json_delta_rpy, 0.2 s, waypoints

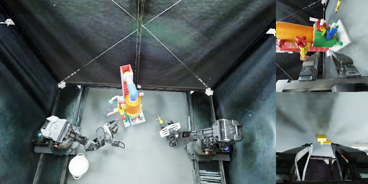R 141 -209 37, 57 29 -77, -45 89 1, 39. L 117 105 115, 75 -63 -18, -29 -7 -95, 32. Camera -207 7 1226, 44 -2 -90, 4 -100 4

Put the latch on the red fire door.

{"right": {"position": {"x": 5.7, "y": -2.1, "z": -14.9}, "rotation": {"roll": -1.4, "pitch": 0.0, "yaw": -0.2}, "grip": 0.65}, "left": {"position": {"x": -0.2, "y": -0.1, "z": -0.2}}}
